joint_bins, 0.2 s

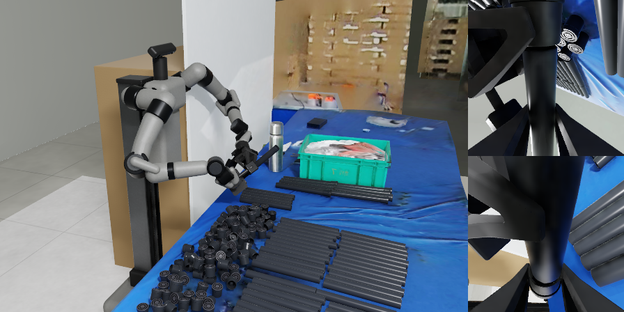R joints 3 45 -9 -123 32 57 -70, 349 -56 101, -17 92 -36, 69 -15 -70, 30. L joints -30 52 -61 -126 -102 -13 -18, 402 -50 155, 51 -70 -50, 50 71 -49, 24. Camera 928 -1648 826, -33 88 -34, 94 35 0

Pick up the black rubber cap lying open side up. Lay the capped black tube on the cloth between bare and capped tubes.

127 128 128 129 128 128 127 0 128 128 128 128 128 128 128 0
